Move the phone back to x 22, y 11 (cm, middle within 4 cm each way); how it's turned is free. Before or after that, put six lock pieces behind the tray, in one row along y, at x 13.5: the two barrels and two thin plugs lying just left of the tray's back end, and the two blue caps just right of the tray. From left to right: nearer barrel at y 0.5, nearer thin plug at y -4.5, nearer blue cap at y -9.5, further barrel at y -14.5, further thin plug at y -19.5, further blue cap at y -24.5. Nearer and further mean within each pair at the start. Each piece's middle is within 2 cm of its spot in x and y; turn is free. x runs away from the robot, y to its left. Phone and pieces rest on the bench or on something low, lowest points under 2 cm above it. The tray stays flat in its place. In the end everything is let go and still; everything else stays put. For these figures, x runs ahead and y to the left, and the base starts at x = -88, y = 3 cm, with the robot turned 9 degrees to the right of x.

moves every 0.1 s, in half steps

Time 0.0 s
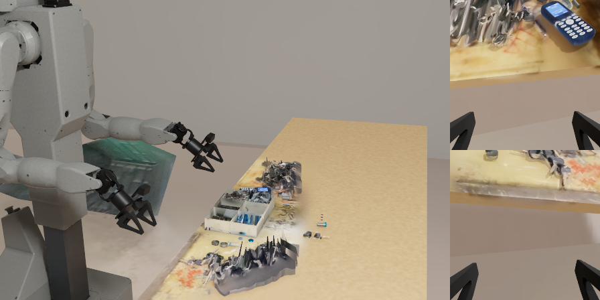C520 R439709624570561465466485407089e300678686 L494705751577558475460514409089e351679804 E500544

R496492506502490506491 L485500500500496504500 B500500498 E499499
R493484509506482509491 L468500502500490511500
R488474503505476511485 L447496496499484520494
R486472497504474516489 L429502494498480527494
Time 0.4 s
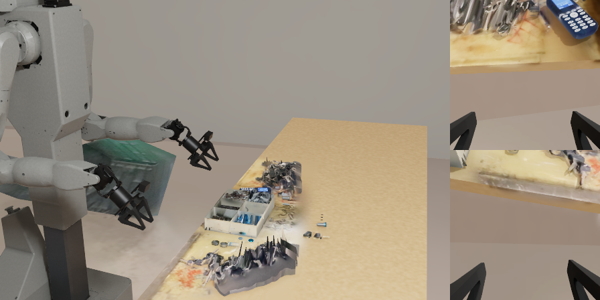C520 R437707628570568478480488403072e298677678 L488703752574565482467511406085e347679799 E500544

R487472501504472516484 L423502490496476528493
R492468501505470513490 L424500488496476528500
R490468502506470515485 L422500488496476528494e533476629
R487466499505472517490 L419498492496478534500e558482671
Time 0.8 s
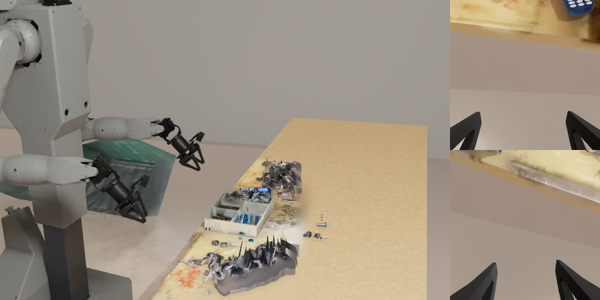C520 R435703632565576498504494400051e295670660 L476704747567573488480501402077e338677790 E500544

R489462494503472514484 L414494511502476538494e568492673
R492464497503474512489 L405496526507470543500e538474616
R493476494501484508495 L403500511507476543500e516474576
R497476493502490506492 L398504498504480542500e482460525
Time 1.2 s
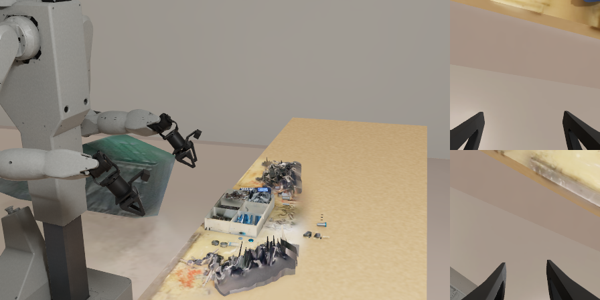C520 R433698632559581509520497402035e295660646 L468702750557582496494500400072e342673802 E500544

R496478502504490505492e502440469 L411508499499484530500e461456490
R497482503502494504500e502444480 L449504501501492519500e469454482
R498484490499496503500 L467502503503494514500
R499482492502496504500 L476494503503494512500
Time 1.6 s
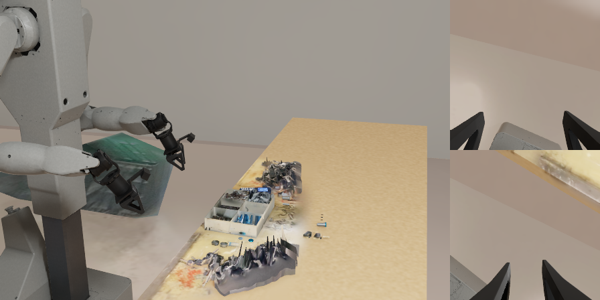C520 R432697634556582514525500403029e295651643 L458704749546589499501498400072e337666799 E500544

R499480498 L480486504501494508500
R500482496 L478488498501496508495
R500492496 L475498502503496507495
R500492496 L476498505503496507500
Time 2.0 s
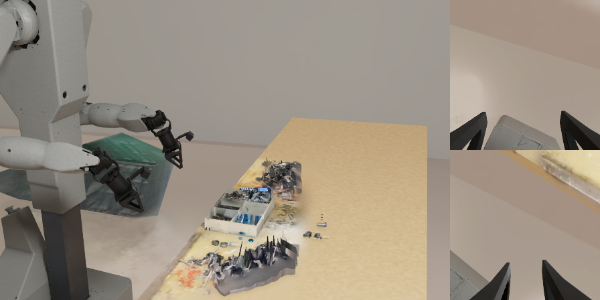C520 R432696633555582515526501403029e295645643 L455702748542591501505498400067e334660794 E500544

R501494502e502476495 L477498503501496508500
R501494502e501480491 L482496503500498506500
R500496496 L488498503
R501498491 L493498505
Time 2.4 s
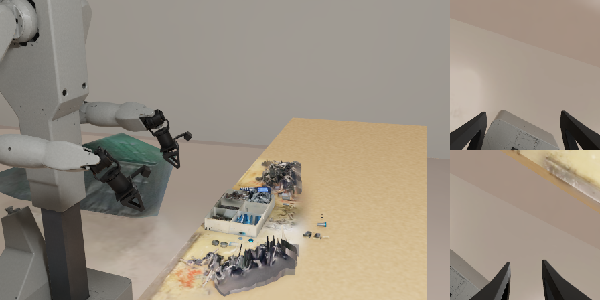C520 R432695635554583516527501404029e296643643 L453702748540591500507497400067e332657791 E500544

R500498496 L495498504
L496498506
L496498506
L495498504
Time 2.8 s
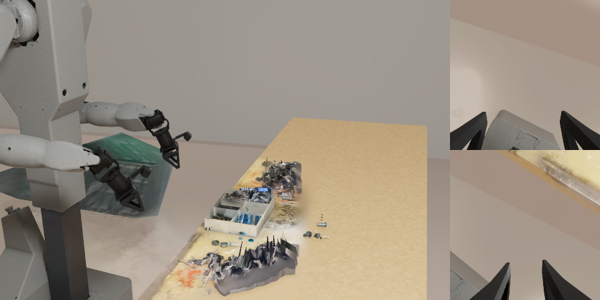C520 R432695633555582515526500403029e296643642 L453702748540592500507497400067e332657791 E500544

L497498503
L500496504
L501496502
L500496500
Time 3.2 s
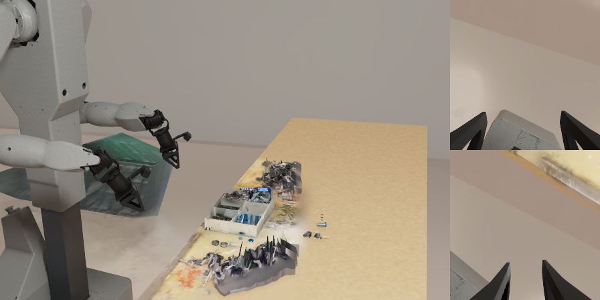C520 R432695633555582515526500403029e296643642 L452703748540592501506498400067e332657791 E500544

L500496500
L500496500
L500496500
L500496500
B505500500
L500496500 B510500500
L500496500 B515500500
L500496500 B518500500
L499496498 B519500500
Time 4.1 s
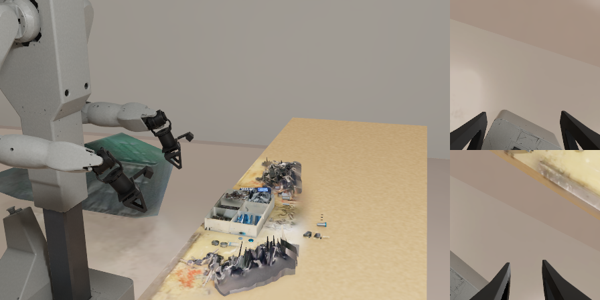C520 R435695632555582515526500403029e299643641 L455703747540592501506498400067e334657790 E500544

L500496500 B519500500
L500496500 B519499500
L500496500 B519499500
L500496500 B519499500
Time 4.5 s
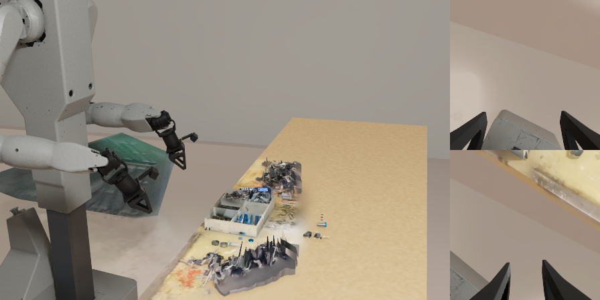C520 R440695630555582515526500403029e303643639 L460703745540592501506498400067e339657789 E500544

L500496500 B520499500
L500494500 B520499500
L500496500 B520499500
L500496500 B519499500
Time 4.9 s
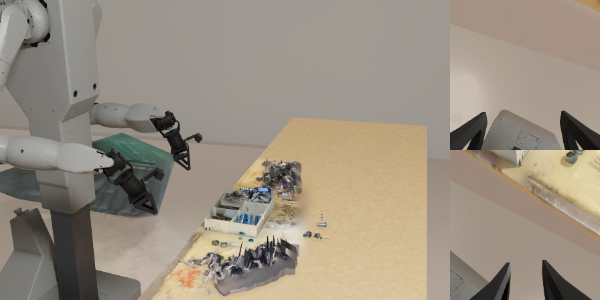C520 R444695629555582515526500403029e308643637 L464703744540592501506498400067e344657787 E500544

L500496500 B519499500
L500496500 B519499500
L500494500 B519499500
L500494500 B519499500
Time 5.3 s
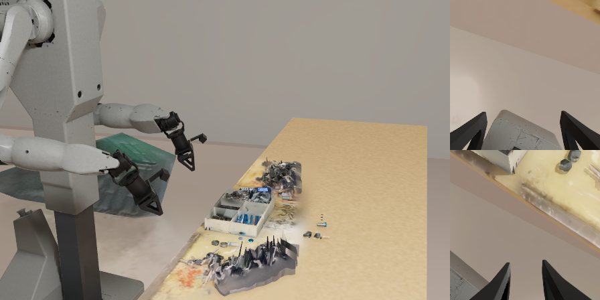C520 R449695627555582515526500403029e312643636 L469703742540592501506498400067e348657785 E500544

L500496500 B519499500
L500496500 B519499500
L500496500 B520499500
L500496500 B520498500
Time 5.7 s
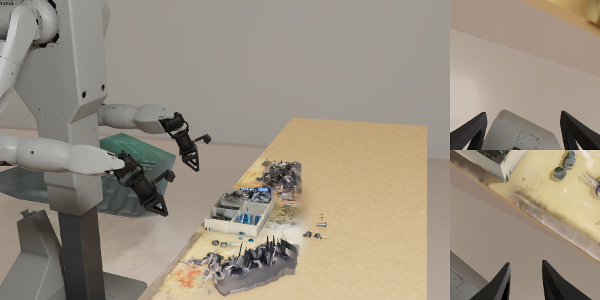C520 R453695625555582515526500403029e316643634 L473703740540592501506498400067e352657783 E500544

L500496500 B520498500
L500496500 B520498500
L500496500 B519499500
L500496500 B519499500
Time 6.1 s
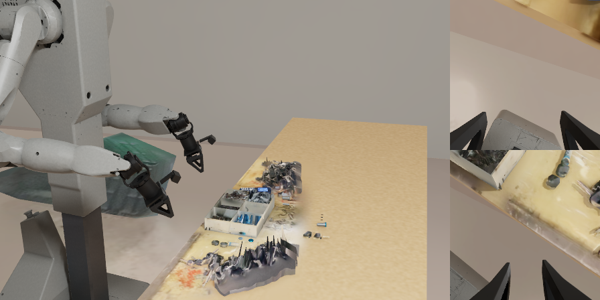C520 R457695623555582515526500403029e321643632 L477703738540592501506498400067e357657781 E500544

L500496500 B519499500
L500494500 B519499500
L500494500 B519499500
L500496500 B519498500
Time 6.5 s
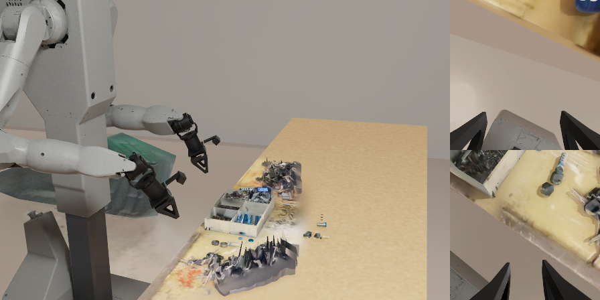C520 R462695621555582515526500403029e326643630 L482703736540592501506498400067e362657779 E500544

B519498500
L500496500 B520498500
L500496500 B520499500
L500496500 B520499500
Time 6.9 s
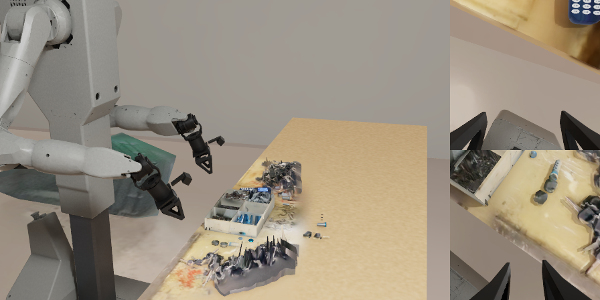C520 R466695619555582515526500403029e329643628 L486703734540592501506498400067e365657777 E500544

L500496500 B520499500
L500496500 B519499500
L500496500 B519499500
L500496500 B519498500
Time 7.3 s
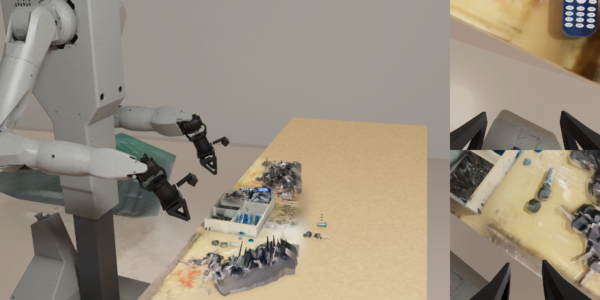C520 R471695617555582515526500403029e335643626 L491703732540592501506498400067e371657775 E500544

L500496500 B519498500
L500496500 B519498500
L500496500 B519499500
L500496500 B520499500
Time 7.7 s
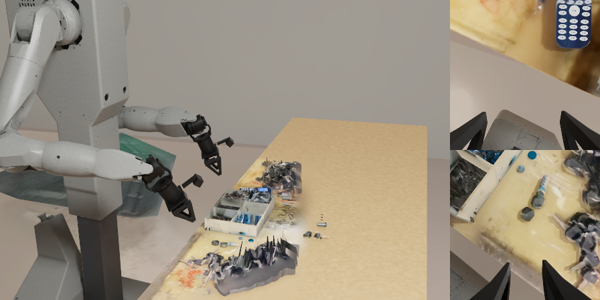C520 R476695615555582515526500403029e339643624 L496703730540592501506498400067e375657773 E500544

L500496500 B520499500
L500496500 B520499500
L500496500 B519499500
L500494500 B519499500
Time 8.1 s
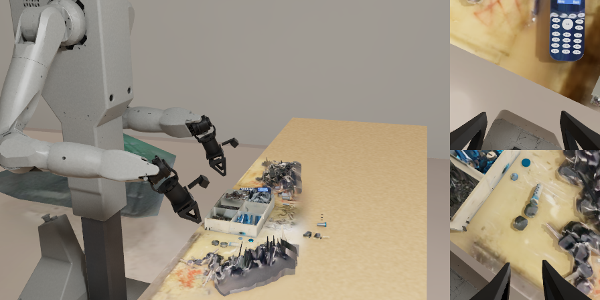C520 R480695613555582515526500403029e344643622 L500703729540592501506498400067e380657772 E500544

L500496500 B519498500
L500494500 B519498500
L500496500 B520498500
L500496500 B520498500
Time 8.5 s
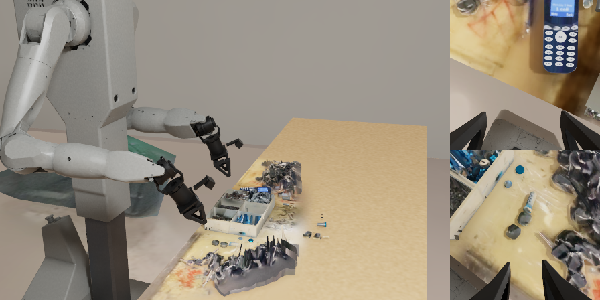C520 R485695612555582515526500403029e348643620 L505703727540592501506498400067e384657770 E500544

L500494500 B520499500
L500494500 B519499500
L500496500 B519499500
R502496499 L500496500 B519499500
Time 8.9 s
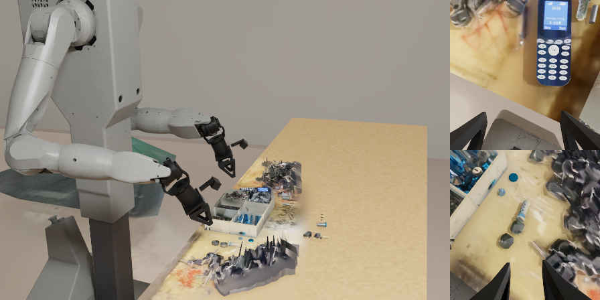C520 R489695610555582515526500403029e352643619 L509703725540592501506498400067e388657768 E500544

L500496500 B519499500
R500496500 L500496500 B519499500
R501496502 L500494500 B519498500
R501496502 L500496500 B519498500
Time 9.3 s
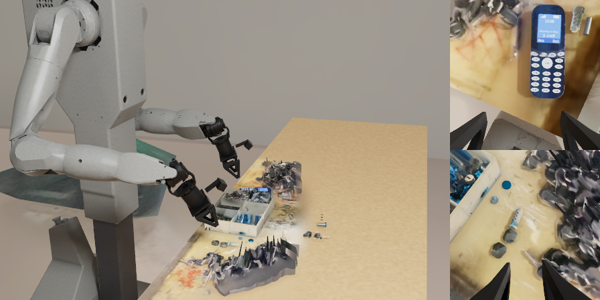C520 R494696608555582515526500403029e357643617 L514703723540592501506498400067e393657766 E500544

L500496500 B520498500
L500496500 B520499500
L501496502 B520499500
L500496500 B520499500
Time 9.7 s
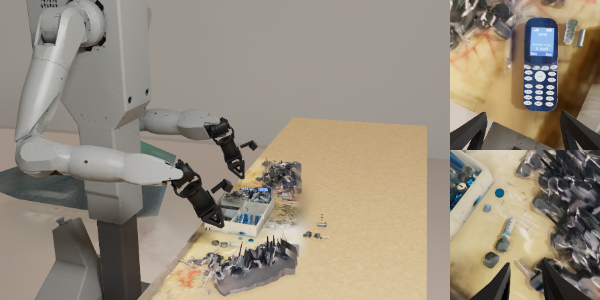C520 R498696606555582515526500403029e362643615 L518703721540592501506498400067e398657764 E500544

R500496500 L500494500 B519499500
L500496500 B519499500
L500496500 B519498500
L500494500 B519498500
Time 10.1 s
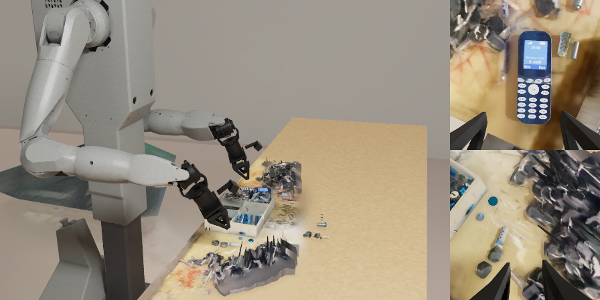C520 R503696604555582515526500403029e366643613 L523703719540592501506498400067e402657762 E500544

L500496500 B519498500
L500496500 B519499500
R500496500 L500496500 B519499500
L500496500 B520499500
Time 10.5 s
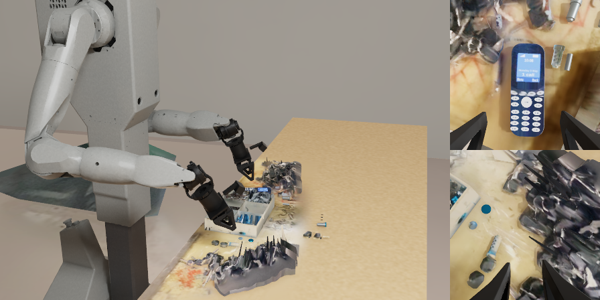C520 R507696602555582515526500403029e370643611 L527703717540592501506498400067e406657760 E500544

L500496500 B520499500
R500496500 L500496500 B515499500
R500496500 L500496500 B510499500
L500496500 B505499500
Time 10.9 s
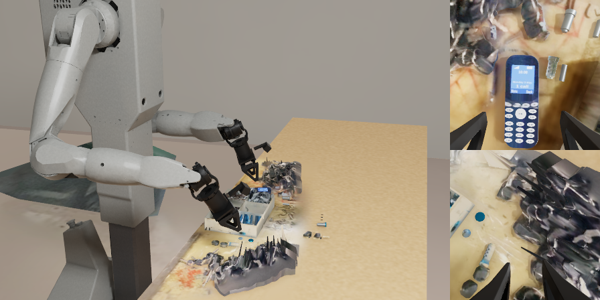C520 R511696600555582515526500403029e374643609 L531703716540592501506498400067e410657759 E500544

R500496500 L500496500
R500496500 L500496500
L500496500
R500496500 L498510501
L499522503
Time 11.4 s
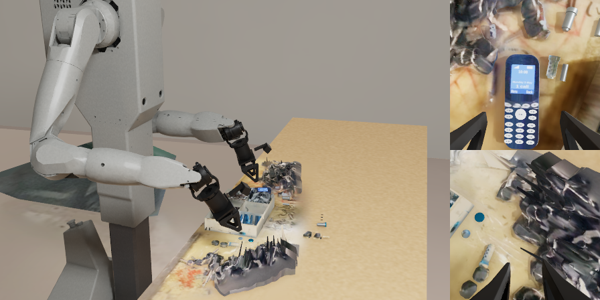C520 R511696600555582515526500403029e374643609 L531704716539592501506498400067e410657759 E500544

L500546504
L500558506
R500496500 L499554509502498499500
L501542508
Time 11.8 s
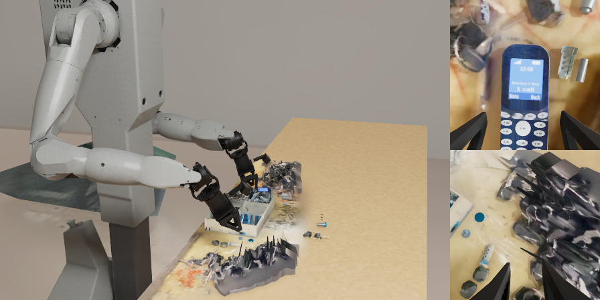C520 R511696600555582515526500403029e374643609 L530716717539592502507499400067e412658763 E500544

R500496500 L503524503
R500496500 L503514501
R500496500 L504500500502500499469
R500496500 L506494500502500499470
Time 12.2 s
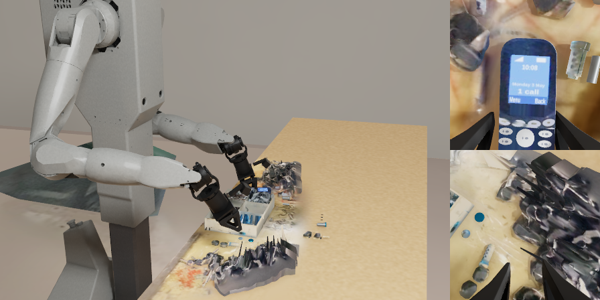C520 R511696600555582515526500403029e374643609 L530719717539592502507499400050e412658764 E500544

R500496500 L505492496499500498484
L504494498499500498491
L502494499500500500491
L502494499500500500491
L504480498
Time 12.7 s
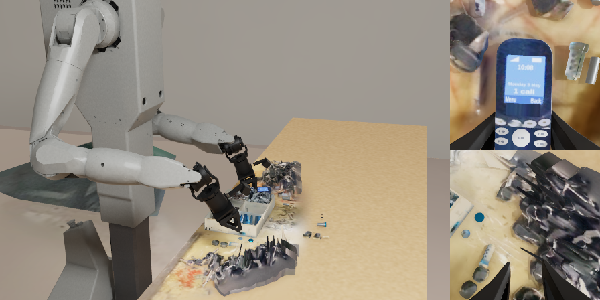C520 R511696600555582515526500403029e374643609 L530719717539592502507499400046e412658763 E500544

L503470501
R500496500 L504440498
L501418497
L499442492
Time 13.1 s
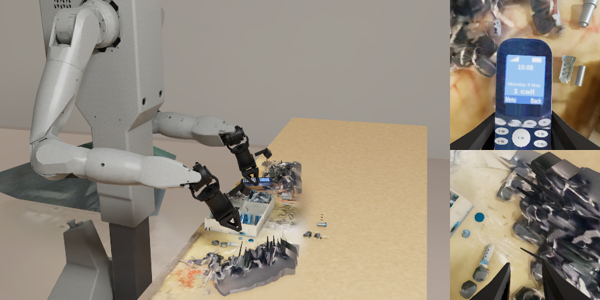C520 R511696600555582515526500403029e374643609 L531709718539592504507501400046e412658761 E500544

R501496497 L496478491
R502496499 L495500498
R500496500 L496500500
R500496500 L496500500
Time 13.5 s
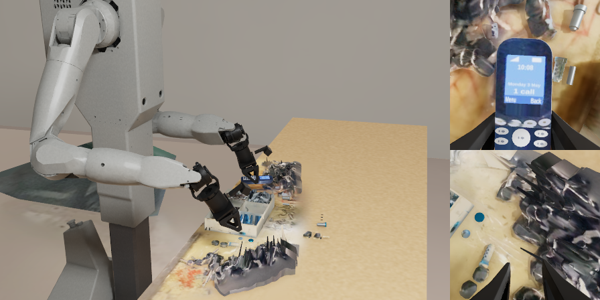C520 R511695600555582515526500403029e374643609 L531707717540592503507500400046e411658760 E500544

R500496500 L496500500
R500496500
hold
R500496500
L500496500
R500496500 L500496500
R500496500 L500496500
R500496500 L500496500
L518496497500504500490
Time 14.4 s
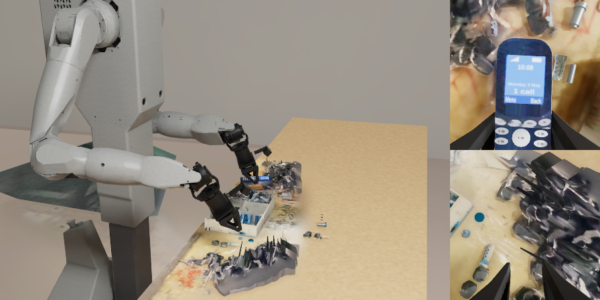C520 R511695600555582515526500403029e374643609 L531707717539592502507500400046e412658761 E500544

L535496495500510500490
L560494493501518497490
R500496500 L581488491500522496490
R500496500 L581488497501522497490
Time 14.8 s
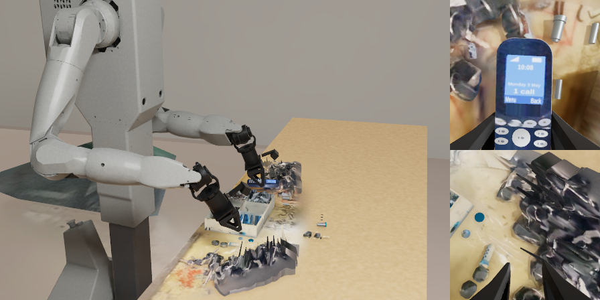C520 R511695600555582515526500403029e374643609 L539709713538592496494498400046e424658768 E500544

L588488503503522497490e622486578
L592488504505524496490
L595486500503524497490
R500496500 L569484504502514495490e594472550
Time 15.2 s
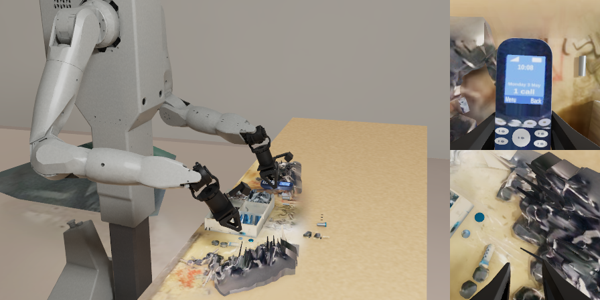C520 R511695600555582515526500403029e374643609 L552709711537592490478498402046e445655781 E500544

L573482509502514495490
L575488500501518497490
L581494493504524498490
L568480503502512495490e587456534
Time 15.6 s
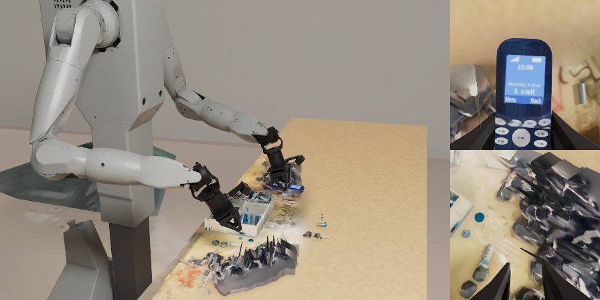C520 R511695600555582515526500403029e374643609 L563710709534593485465498406046e462649787 E500544

L575474509501512493490e589450533
L583482503500518496490
L589492501503522497490
L574476507504510494490e578446511
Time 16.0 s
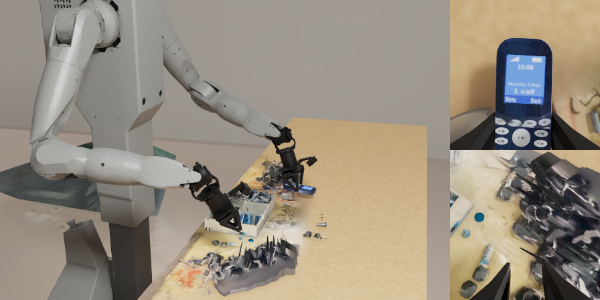C520 R511695600555582515526500403029e374643609 L574711708533593481453498412046e478640790 E500544

L573472498501512493490e582440510
L580480495498520496490
L598484503502522495490
L581474502501512493490e566446486
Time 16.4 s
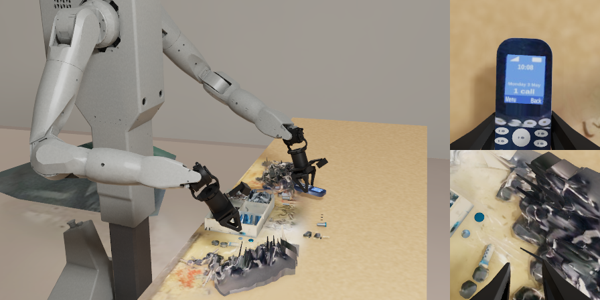C520 R511695600555582515526500403029e374643609 L584712707529593477442498419046e491631790 E500544

L573480498501510493490e560448482
R500496500 L562494492498514496490
L558502498500512496490
L547498494500510496490
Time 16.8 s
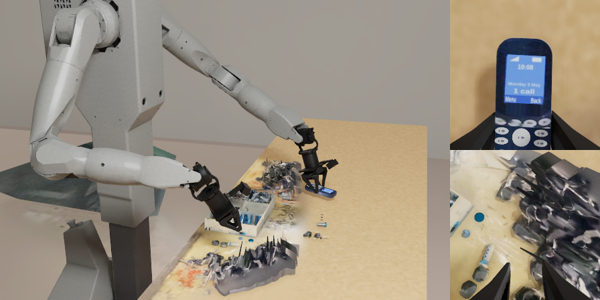C520 R511695600555582515526500403029e374643609 L594713707528593475435499424046e500625786 E500544

L530490490498504496490
L520496490
R500496500 L510506494e513486490
L507510497e513484490
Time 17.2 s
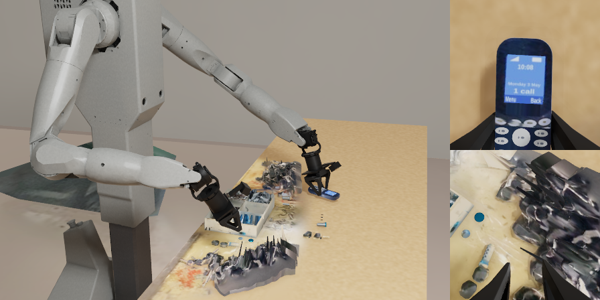C520 R511695600555582515526500403029e374643609 L595716706528592474433499425046e502623783 E500544

R500496500 L512500497
L520492496
L513496495
R500496500 L507502495
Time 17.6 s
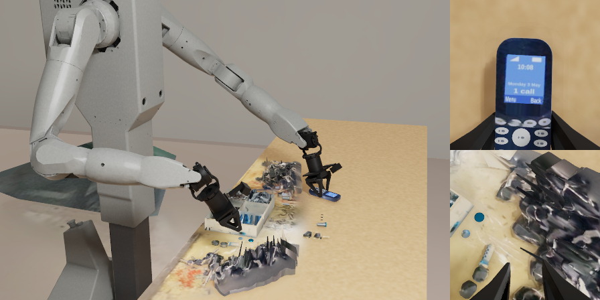C520 R511695600555582515526500403029e374643609 L597718706529592474434499425046e503623781 E500544

L503502492499502498525
R500496500 L506498493499502498525
R502496499 L507494495501500497518
L508492499e509486501
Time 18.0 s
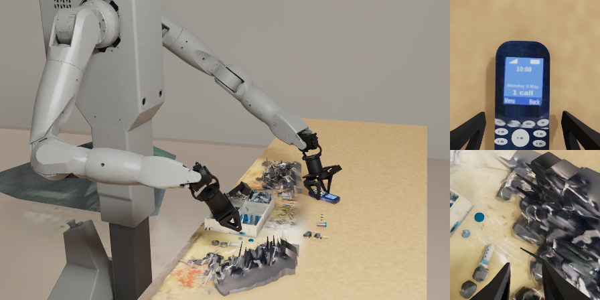C520 R511695600555582515526500403029e374643609 L596719706529592474434499425070e503623780 E500544

R500496500 L506492498e509486501
L509488496
R500496500 L508488499
L502496499
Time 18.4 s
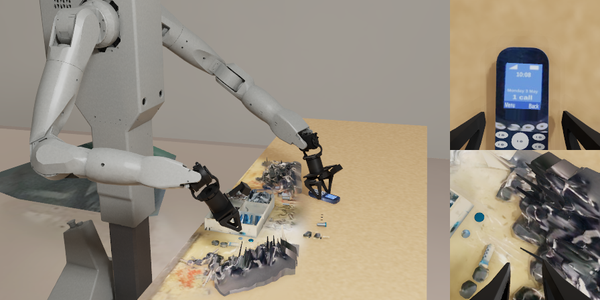C520 R511695600555582515526500403029e374643609 L597718705529592474434499425070e504622780 E500544

hold
L502496499
L503494501
L502494499
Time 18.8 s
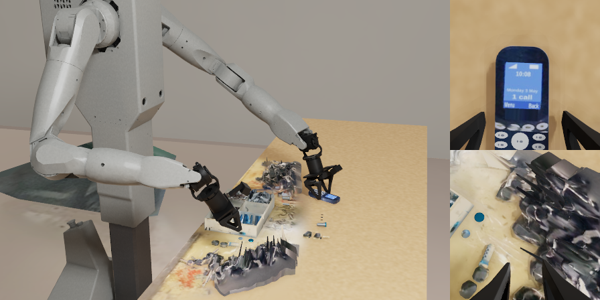C520 R511695600555582515526500403029e374643609 L597718705529592474434500425070e504622780 E500544

R500496500 L499496498
R500496500
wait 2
R500496500
L500476500
L501456502
R500496500 L496442502499514503500
